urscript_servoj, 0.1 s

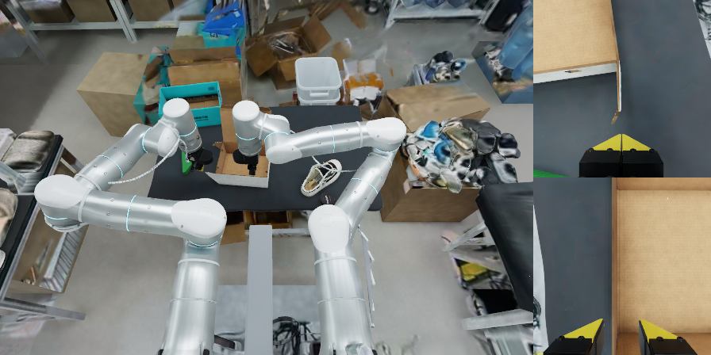R joints -18 39 13 131 -84 7 100, 626 69 133, 2 0 -100, 99 -11 2, 30. L joints 105 89 10 111 79 16 -6, 655 339 114, 0 1 -100, -97 26 0, 0. Camera -117 -18 1266, 53 2 -85, 0 -100 -2
servoj([-0.3128, 0.6826, 0.2253, 2.2814, -1.4650, 0.1303, 1.7512]) # right
rq_move(166) # right
servoj([1.8376, 1.5496, 0.1800, 1.9390, 1.3853, 0.2840, -0.0972]) # left
rq_move(255) # left

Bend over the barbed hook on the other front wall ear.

servoj([-0.3131, 0.6742, 0.1990, 2.2808, -1.4664, 0.1515, 1.7522]) # right
rq_move(165) # right
servoj([1.8211, 1.5429, 0.2006, 1.9267, 1.4044, 0.2965, -0.0913]) # left
